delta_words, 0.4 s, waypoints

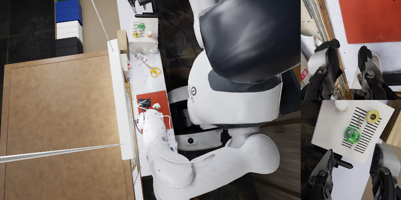R -62 796 737, 15 92 -36, -92 0 -38, 57. L -32 966 110, -14 98 11, 99 14 1, 25. Camera 1094, 0 97 24, 100 0 0

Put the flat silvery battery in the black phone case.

R right 0 tipaway 0 close 1 L right 30 down 40 away 78 ccw 24 tipright 4 close 1
